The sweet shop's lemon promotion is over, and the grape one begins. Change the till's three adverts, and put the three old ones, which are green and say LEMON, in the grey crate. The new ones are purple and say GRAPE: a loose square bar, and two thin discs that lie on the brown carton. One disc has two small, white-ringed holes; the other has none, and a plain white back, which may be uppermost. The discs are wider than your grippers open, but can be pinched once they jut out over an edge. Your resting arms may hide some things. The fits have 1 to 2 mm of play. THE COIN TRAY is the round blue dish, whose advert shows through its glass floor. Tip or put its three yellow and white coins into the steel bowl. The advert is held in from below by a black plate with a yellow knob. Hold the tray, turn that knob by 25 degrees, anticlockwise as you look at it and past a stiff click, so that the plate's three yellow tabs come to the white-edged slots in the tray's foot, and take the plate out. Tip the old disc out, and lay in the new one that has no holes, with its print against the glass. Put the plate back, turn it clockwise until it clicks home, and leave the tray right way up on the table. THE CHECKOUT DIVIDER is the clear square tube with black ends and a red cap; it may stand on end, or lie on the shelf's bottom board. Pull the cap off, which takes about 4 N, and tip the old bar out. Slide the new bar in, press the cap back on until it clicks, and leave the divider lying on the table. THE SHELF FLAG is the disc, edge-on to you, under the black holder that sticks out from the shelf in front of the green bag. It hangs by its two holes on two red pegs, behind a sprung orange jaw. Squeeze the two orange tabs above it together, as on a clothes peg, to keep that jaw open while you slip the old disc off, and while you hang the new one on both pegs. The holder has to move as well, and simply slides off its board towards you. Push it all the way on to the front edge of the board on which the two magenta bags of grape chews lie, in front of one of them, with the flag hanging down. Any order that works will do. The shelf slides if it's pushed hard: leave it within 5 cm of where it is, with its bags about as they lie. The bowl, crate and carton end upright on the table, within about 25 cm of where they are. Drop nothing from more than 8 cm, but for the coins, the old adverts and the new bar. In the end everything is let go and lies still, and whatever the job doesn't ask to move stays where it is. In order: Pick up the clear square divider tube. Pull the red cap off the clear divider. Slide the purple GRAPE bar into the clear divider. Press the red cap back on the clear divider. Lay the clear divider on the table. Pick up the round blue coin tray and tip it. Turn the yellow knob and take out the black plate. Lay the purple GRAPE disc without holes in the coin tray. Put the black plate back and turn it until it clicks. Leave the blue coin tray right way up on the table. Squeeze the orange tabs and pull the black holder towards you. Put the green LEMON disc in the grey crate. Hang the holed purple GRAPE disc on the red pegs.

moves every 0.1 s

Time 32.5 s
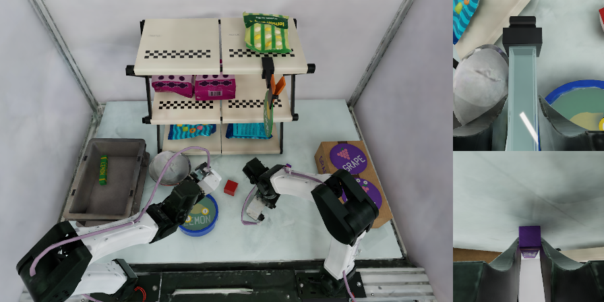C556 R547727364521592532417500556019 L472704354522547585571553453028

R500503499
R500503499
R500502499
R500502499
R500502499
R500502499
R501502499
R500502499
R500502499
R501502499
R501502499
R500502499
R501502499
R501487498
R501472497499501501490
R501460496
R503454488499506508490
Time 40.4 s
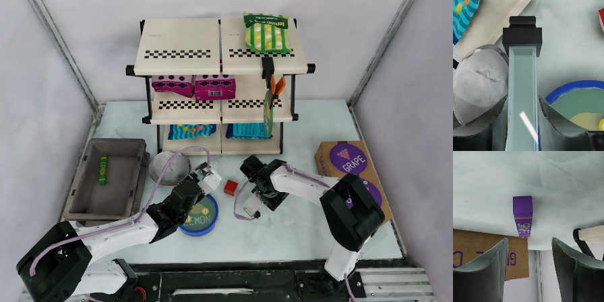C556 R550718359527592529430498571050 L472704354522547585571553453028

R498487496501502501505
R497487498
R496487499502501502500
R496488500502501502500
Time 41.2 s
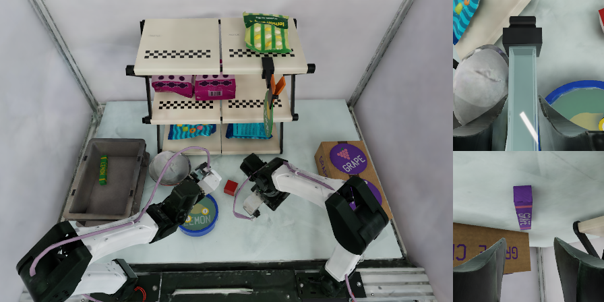C556 R549715359526592530431496572053 L472704354522547585571553453028

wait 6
R500502499
R500502499
R502512498499500498500
R503521498498500497500
R503521498498500497500
R505527498497500497500
R506527499498500497500
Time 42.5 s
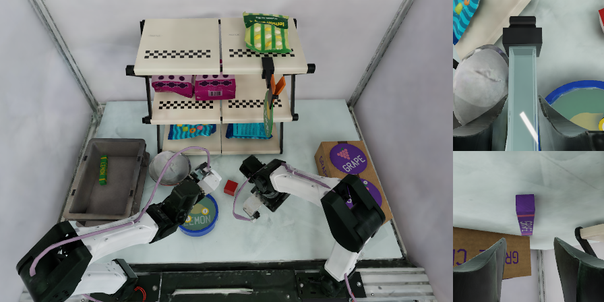C556 R549718358527592528431498572053 L472704354522547585571553453028

R506525499498500497500
R507524501
R507522502
R507520503
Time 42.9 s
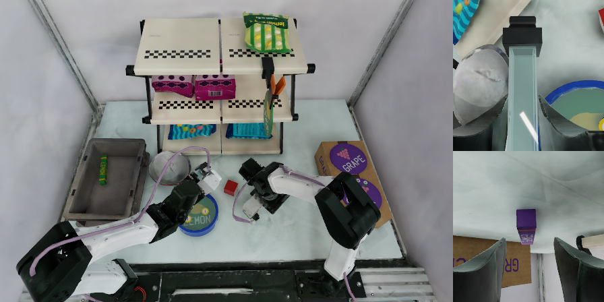C556 R549722358528592528431499572053 L472704354522547585571553453028

R508520502
R509519503
R510520503
R509518502
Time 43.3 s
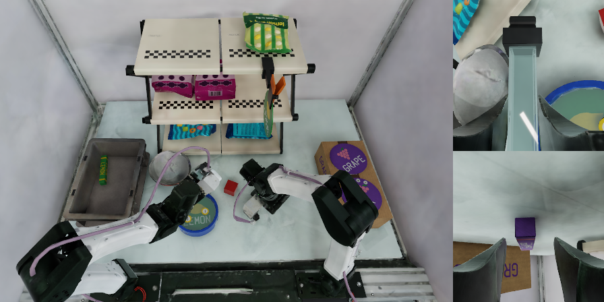C556 R550725359528592528431499572053 L472704354522547585571553453028

R508516501
R507513500
R507512499
R508511499
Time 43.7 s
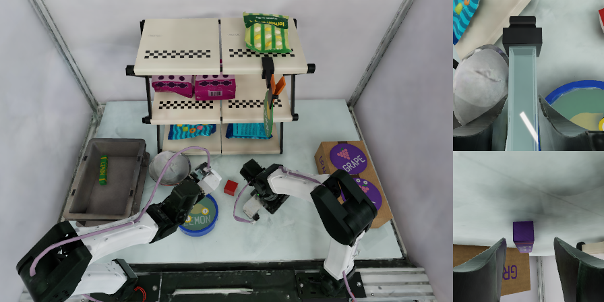C556 R550726360527592528431498572053 L472704354522547585571553453028

R508511498498500498460
R507510498498500498460
R504505499500500499460
R501503500500500500480
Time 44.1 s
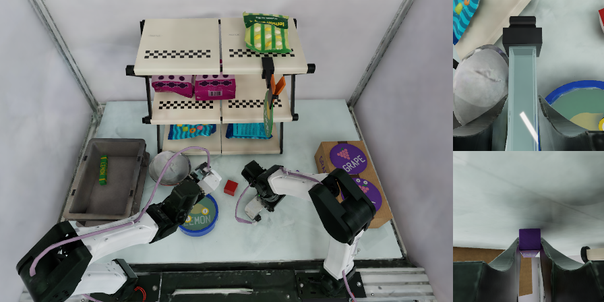C556 R552728360529592528431500572020 L472704354522547585571553453028

R501503499500500500480
R500503498499500500480
R500503498
R500503498
R500503498
R500502498
R500503498
R500502498
R500502498
R500502498
R500502498
R500502498
R500502498
R500502498
R500502498
R500487497
R500472497499501501490
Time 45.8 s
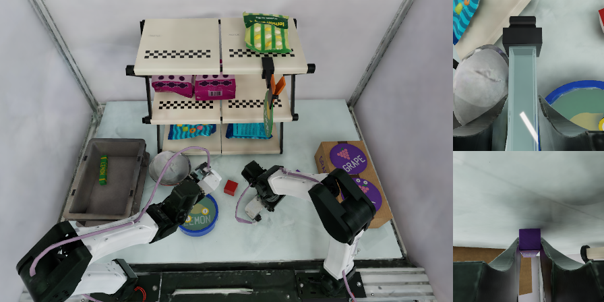C556 R552728360529591528431500572020 L472704354522547585571553453028

R499458496499501502490
R497449488500505509490
R493441483504509517490
R491441478506513523490
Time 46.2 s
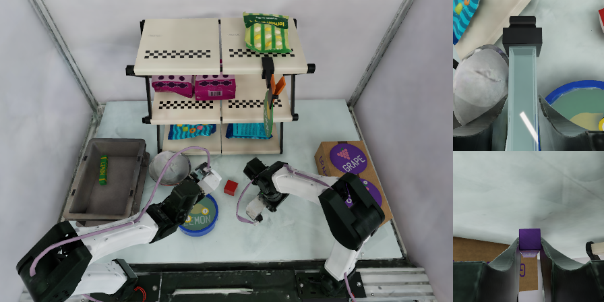C556 R552721355524594523433499574020 L472704354522547585571553453028

R490445475506516526490
R490456473503517526490
R490464473501518526490
R489468474500518526490
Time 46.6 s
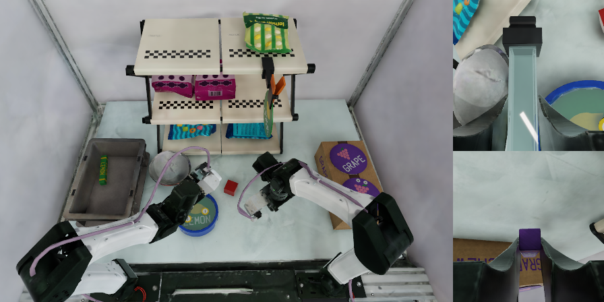C556 R549710348505598521446485583020 L472704354522547585571553453028

R489470476499518526490
R488469479499518527490
R487469482498518528490
R486468485498518528490
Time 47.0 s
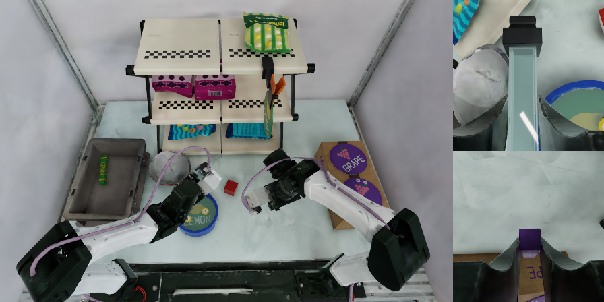C556 R547705343486597518464478591020 L472704354522547585571553453028

R484467488498518528490
R484464490498517529490
R483461493499517529490
R484457496499517530490
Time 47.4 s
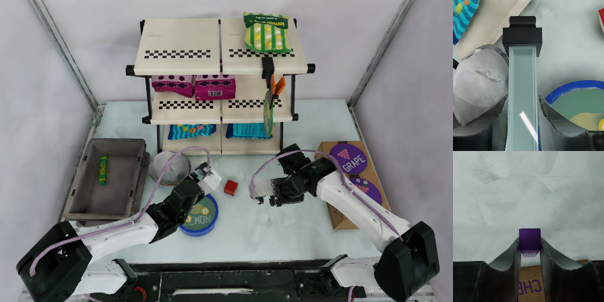C556 R545701340468593515486479597020 L472704354522547585571553453028

R483454499500517530490
R484451502500516530490
R484447505501516530490
R486443507502516530490
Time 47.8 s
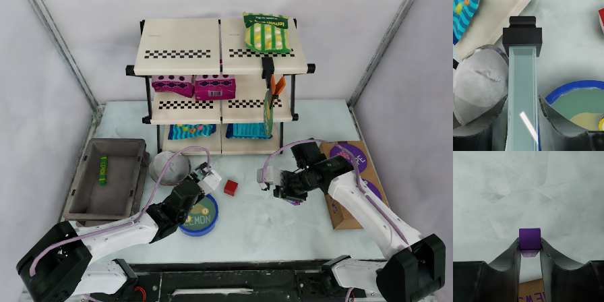C556 R544695340451585517507485599020 L472704354522547585571553453028

R488442508502516530490
R490440509503516531490
R492439510503516531490
R492441511504514528490 L514496503502502496490
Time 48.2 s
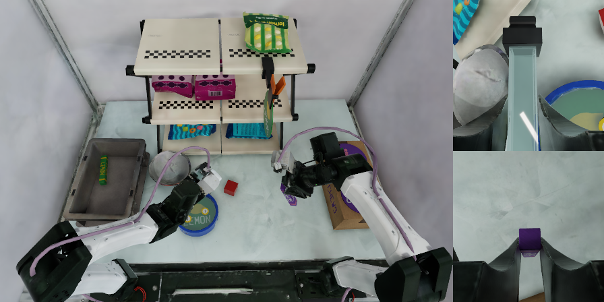C556 R544687342436574522529496596020 L472704354523547585571553453028

R492442512506512525490 L529491506504504491490
R492443512508510523490 L542487510506505487490
R492450509509507518490 L537489509505504488490
R494449511510507518490 L541482511505504485490
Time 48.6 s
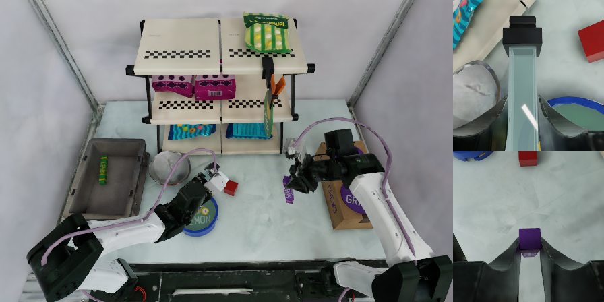C556 R545681344428564528541506591020 L480704355529543585571550451028

R496447512510507518490 L544477511507505483490
R499444515510509519490 L551475511507506481490
R501441516510510520490 L556475508507507479490
R500439516510509520490 L556475506507508478490
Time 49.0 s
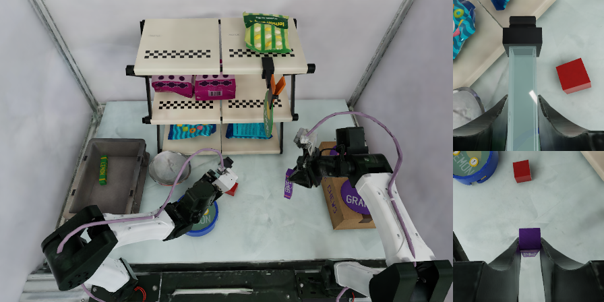C556 R546675348424555535550514586020 L492701357539534586574544449028

R500439514510509520490 L554474506507507478490
R502437516510509520490 L555473504507508478490
R503437517510509521490 L555471501507508477490
R503437517511508520490 L552471500506508478490
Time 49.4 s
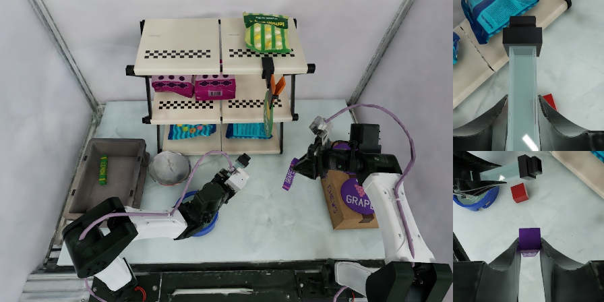C556 R549668353421543544557525578020 L506698358549522584577535446028

R504436521511507520490 L552471496506509477490
R505435524510507520490 L552472494506509476490
R506438523510506518490 L548474493505509478490
R506441525509505517490 L541476493504508480490
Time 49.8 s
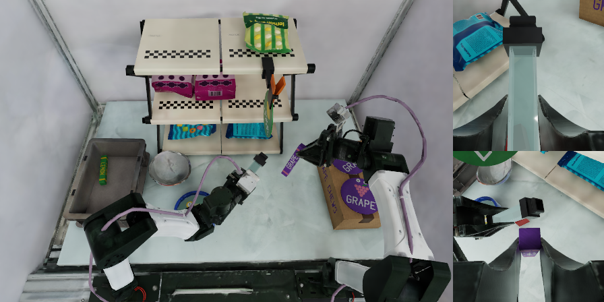C556 R552660360420529553560537571020 L519694356558510581577526441028

R505445522509503515490 L532477494504507483490
R504447520509503513490 L526478495503506484490
R503449516510502510490 L523481496503505487490
R501451512510501508490 L521484496502505489490
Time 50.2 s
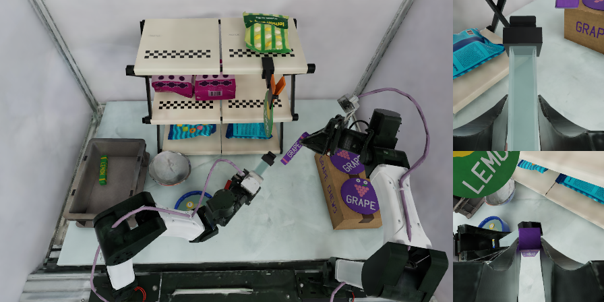C556 R555655367420521556559546566020 L525691355562501578577519439028

R501453510511501506490 L519486496502505490490
R500457507511501504490 L516488497501504491490
R498463505511501504490 L515489498501504492490
R496468504511500503490 L515490497501504493490
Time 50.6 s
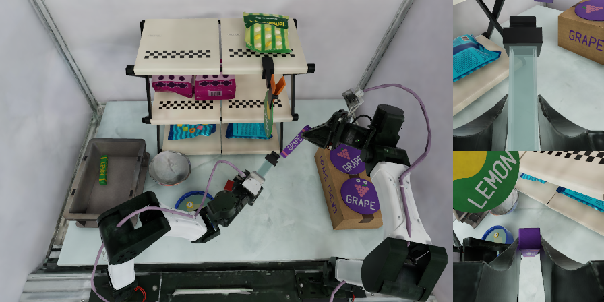C556 R555651370420516558558549565020 L527690354563498577576517438028

R494473504510500503490 L516489497501504493490
R493480504509500503490 L516490496501504493490
R494483502507500502490 L515491497501504494490
R495482501507500501490 L512492498501503494490
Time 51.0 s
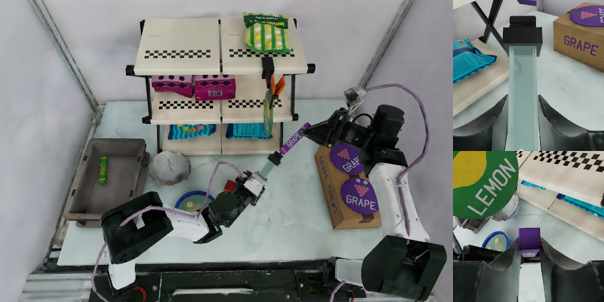C556 R555651371421513559557550565020 L529689353564496576576515437028

R495479499508500500490 L510493499501503495490
R495478498508500500490 L509493500500502495490
R495479498508500499490 L509494500500502496490
R495480497508500499490 L509494499500502496490
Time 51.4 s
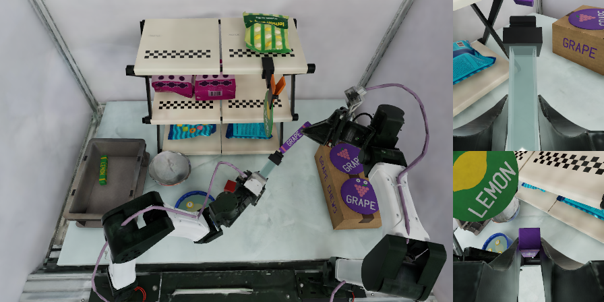C556 R555650372421512560556550565020 L530688353565494576576514437028

R495481497508500499490 L508494499500502497490
R496482497507500499490 L505496499500502498490
R498485497505501499490 L502498499
R499491498503501499490
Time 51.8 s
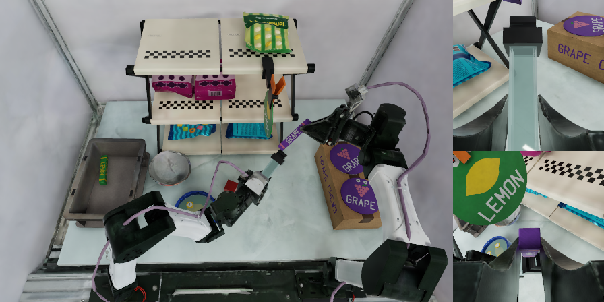C556 R554646371420509560556546568020 L532687353566492575575512435028

R500496500
R501498501
hold
hold
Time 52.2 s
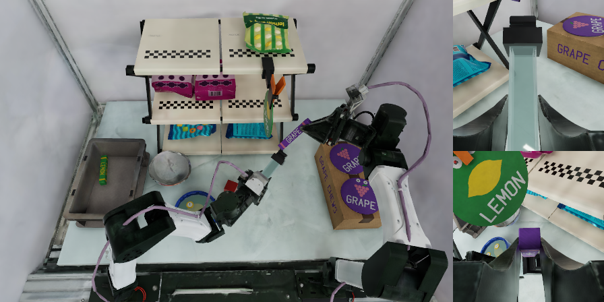C556 R554646371421508560557546568020 L532687353566492575575512435028

hold
hold
hold
R501502500
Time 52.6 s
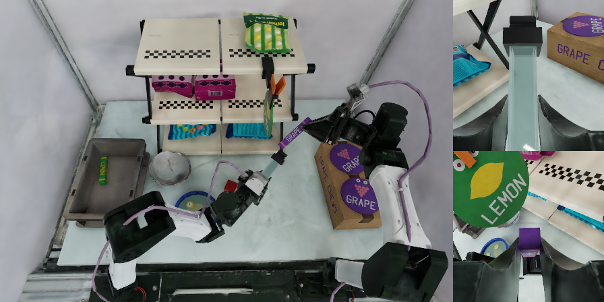C556 R554645371421508560557545569020 L532687353566492575575512435028

R500503500
R500503500
R509492494498503501490 L503492497502503498490
R517480487498507501490 L506484494504506495490
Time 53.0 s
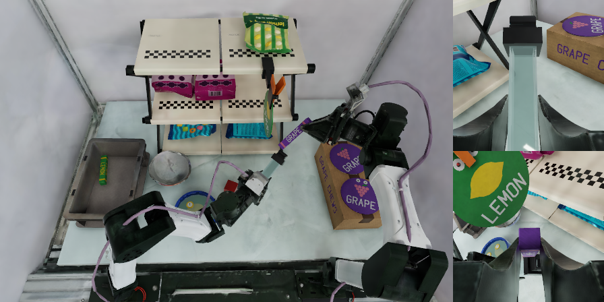C556 R555644371421509561557546568020 L532687353567492574574512434028

R524469481498510501490 L509475491506509493490
R527461476499512500490 L511468489508510491490
R525460474499512500490 L512464488508511490490
R524465475497512501490 L512460488509512490490
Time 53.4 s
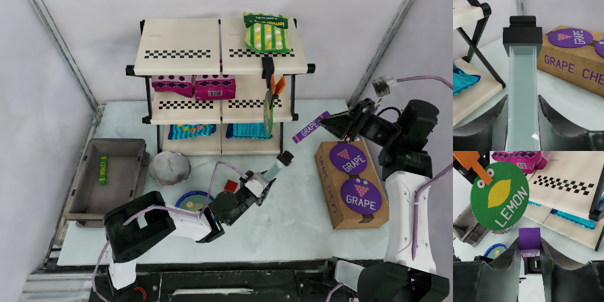C556 R562632366428508569564544563020 L535683350572486568570511429028

R524474477494511502490 L512456488509512489490
R523479479493511503490 L512454489510512488490
R513492485494507502490 L509457491509509489490
R503502489495503502490 L505463494507507491490
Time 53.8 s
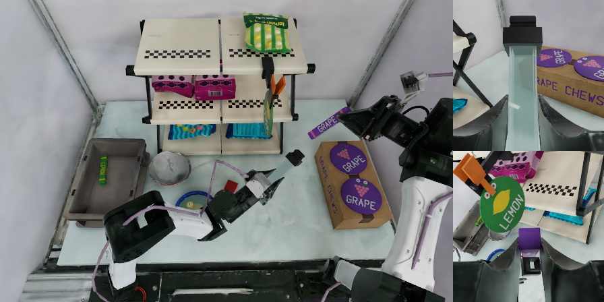C556 R570623361437509577571547552020 L540674347578475558561511422028

R497510494497500501490 L503470496505505493490
R497511497 L501475498504504494490
R497511499 L500476499504503494490
R498511499 L499476500504503494490
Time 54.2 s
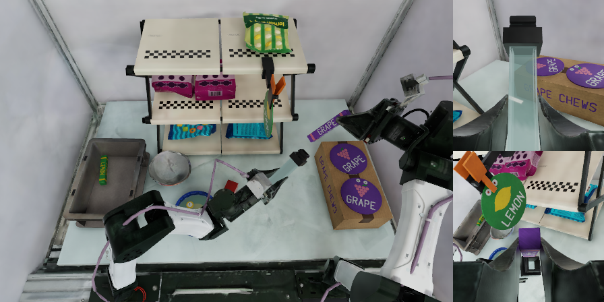C556 R570623359438510578571548552020 L542671345580472553558512419028

R498510500 L499476500503502494490
R499509501 L499479501503501495490
R499509501 L498481502502501495490
R499508501 L497483502502500496490
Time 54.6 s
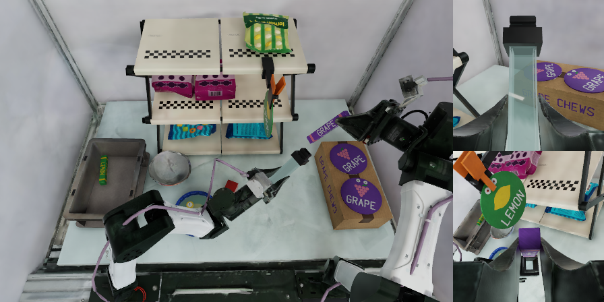C556 R570624359438510577571548551020 L542669345580470551557512419028

R499506501 L497485502502500496490
R499502501 L496486503501499496490
L496486503501499496490
L497487503501499497490
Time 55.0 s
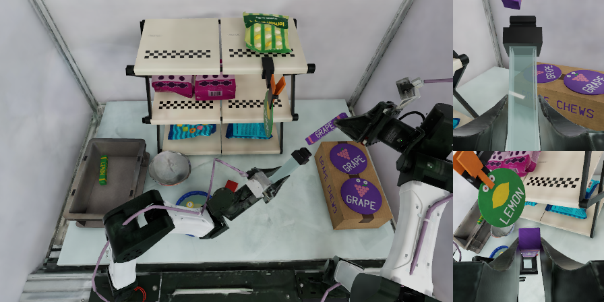C556 R569626359437510577571549551020 L542668345580468551557512419028

L497489503
L498490501
L498493500
L499496499
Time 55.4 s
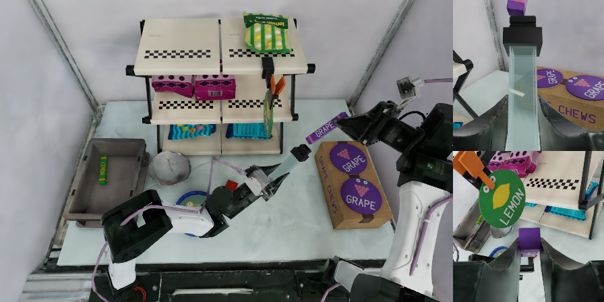C556 R569625359437510577571548552020 L541665346579466551558512419028

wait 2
L500502500
L500502500
L500502500
L500502500
L500502500
L500502500
L500502500
hold
R499502498
R498504497499499500490 L501502500
R497505496 L501502500
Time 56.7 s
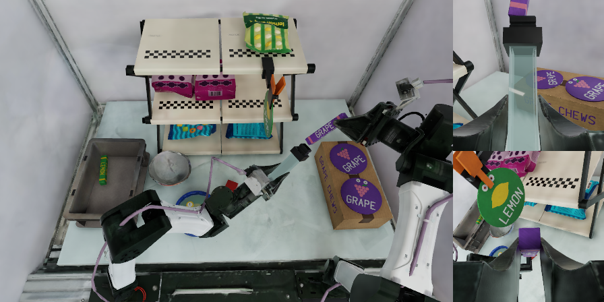C556 R569626359437510577571548551020 L541665346579466551558512419028

R496504495 L501502500
R495504494
R494504495
R496502496
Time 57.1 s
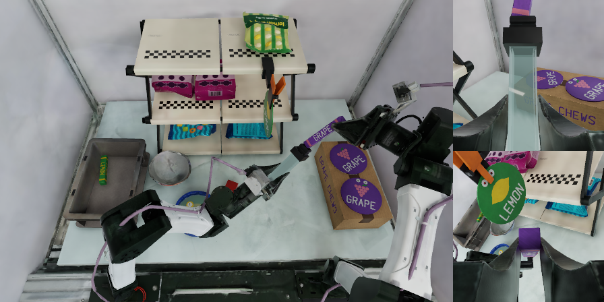C556 R568628358437511577571548551020 L541665346579466551558512419028

R497500498 L501502500
R498499498
R498499499
R498499499
R498499499
R499499499
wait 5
R499499497
R499499496
R498498493
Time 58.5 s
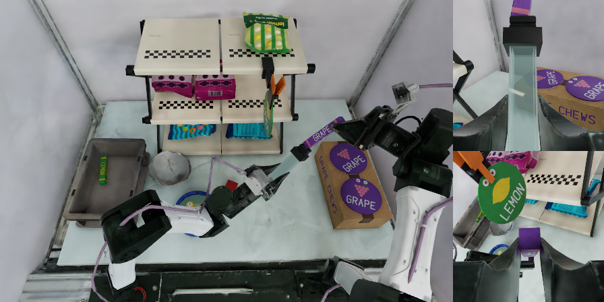C556 R568628358437510577571547552020 L541665346579466551558512419028

R499498491
R499498489
R500499488
R499502490
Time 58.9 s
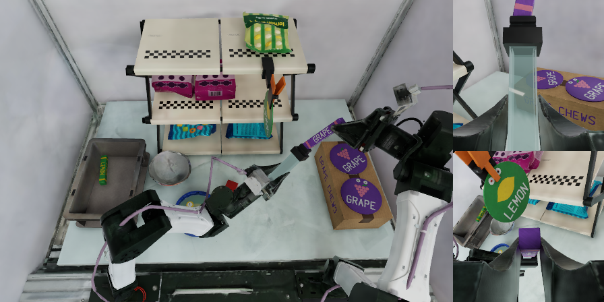C556 R567626355437510577572546553020 L541665346579466551558511419028

R497504491497499502490
R496506492498498502490 L500502500
R495508493497498503490 L500503500
R497509497494497504490 L500503501
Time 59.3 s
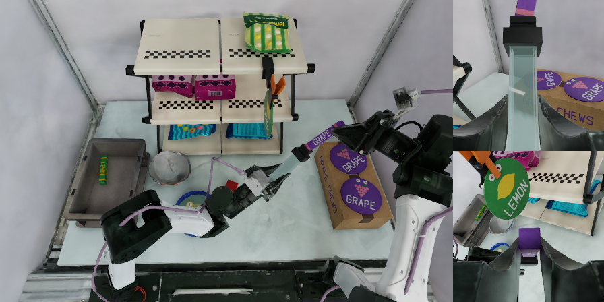C556 R567627354437510577572545553020 L542665345579465550557512418028

R497507501492496504490 L499503502
R497507505490494505490 L498503502
R497508506488493505490 L498502502
R496508506489492505490 L498502502
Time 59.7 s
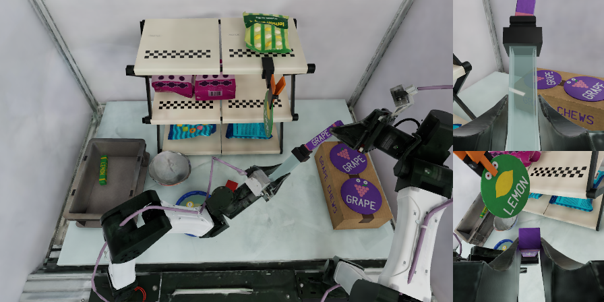C556 R567629356435513575569551551020 L542665345579466551557512419028

R495507505489492504490 L499501501
R495506504490492504490
R495506504490492504490
R495506504490492504490
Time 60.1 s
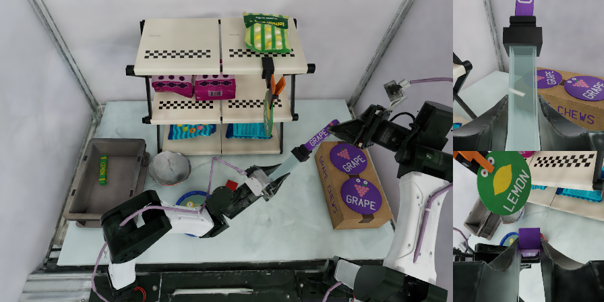C556 R566632358430518569565558550020 L542665345579466551557512419028

R495505504490492504490
R495505504492493503490
R494506503493494503490
R495505500496496502490
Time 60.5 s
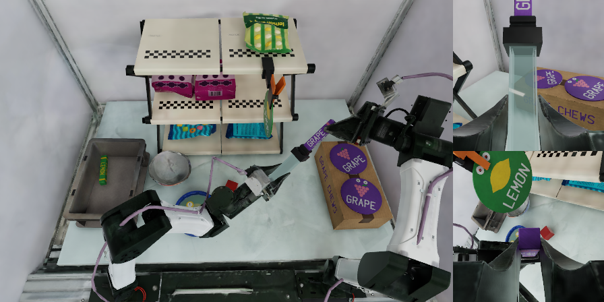C556 R565634360427522564561563548020 L542665345579466551557512419028

R495503501497496502490
R496503503497496502490
R497504503497496502490
R498503503497497502490
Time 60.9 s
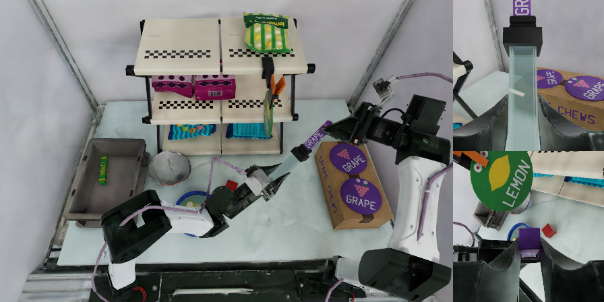C556 R564635361425523562559565547020 L542665346579466551557512419028

R499500501498498501490
R499498501
R499498501
R500498501
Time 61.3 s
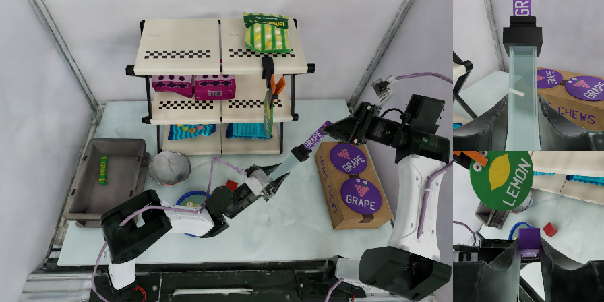C556 R564636361425523562559566547020 L542665346579466551557511419028

R500498501
hold
hold
hold
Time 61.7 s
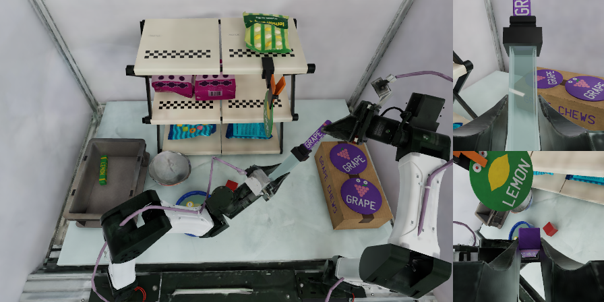C556 R564635361425524561559566547020 L542665346579466551558511419028

hold
R499501498501501501490
R500503498501502501490
R498506497
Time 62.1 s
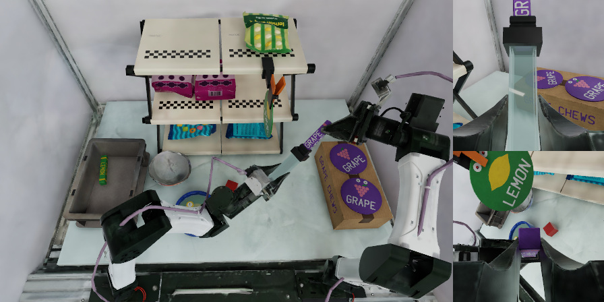C556 R564636361424524561559566547020 L542665346579466551558511419028

R495508495
R494508495
R493508495
R491512495
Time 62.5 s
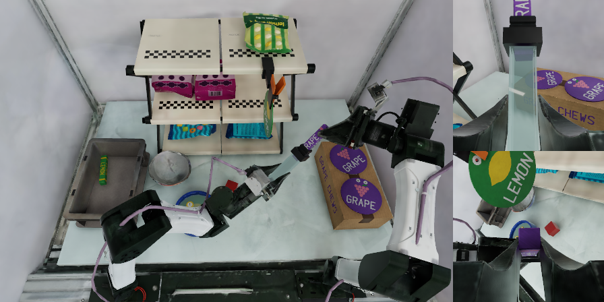C556 R562638359423522560557566548020 L542665345579466551557512419028

R491515494500503499490
R491516494500503499490
R494511496500504499490
R495511497499503500490
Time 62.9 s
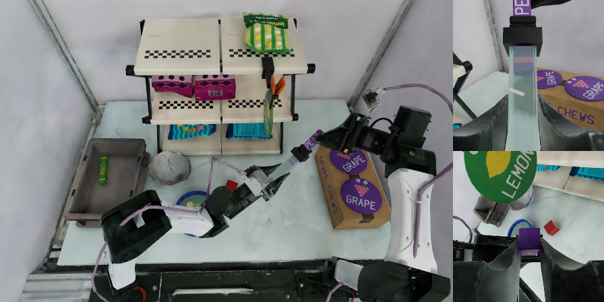C556 R559641357424522561558565549020 L542665345579466551557512419028

R495511497499503501490
R495511497499503501490
R495511496499503500490
R495511497499503500490
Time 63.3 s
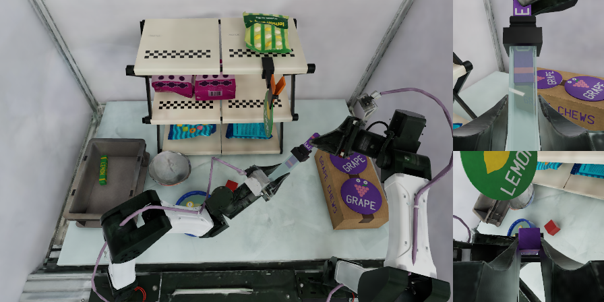C556 R557643357424522561558564550020 L542665345579466551557512419028

R495511497498503500490
R496510497498503501490
R498508498498503501490
R499506498498503501490
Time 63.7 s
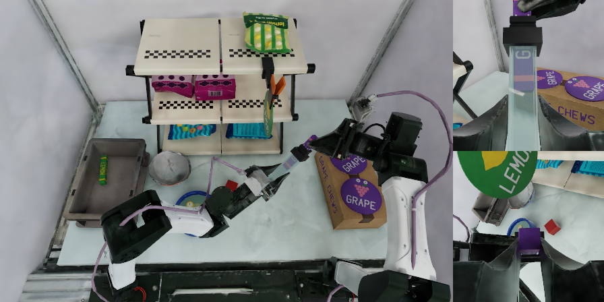C556 R556645356424522561558565549020 L542665345579466551557511419028

R500505498499503500530
R500505498499503500530
R500505498499503500528
R501504500499503500500
